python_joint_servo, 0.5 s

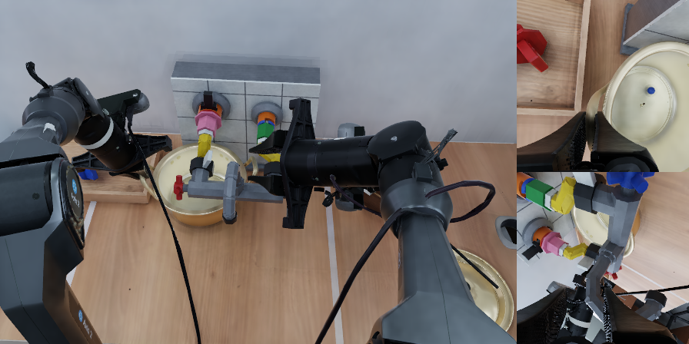R joints -10 71 -49 58 60 46, 282 -17 220, 42 70 -58, -81 1 -58, 33. L joints 13 100 -67 -20 51 17, 367 195 90, 29 -21 -93, 13 -96 26, 10. Camera -133 -41 702, 64 4 -77, 6 -100 0
right.servo_j([-0.172, 1.242, -0.848, 1.016, 1.046, 0.796])
right.gripper.move(0.033)
left.servo_j([0.232, 1.739, -1.161, -0.355, 0.894, 0.302])
left.gripper.move(0.010)

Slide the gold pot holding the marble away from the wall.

left.servo_j([0.228, 1.736, -1.148, -0.368, 0.880, 0.308])
left.gripper.move(0.000)
